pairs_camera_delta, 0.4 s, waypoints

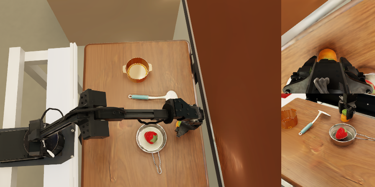R 135 99 803, -1 31 95, -45 85 -28, 45. Camera 829, 0 -30 -95

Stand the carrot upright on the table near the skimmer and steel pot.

position x=+0 y=+0 z=+0 grip=-45
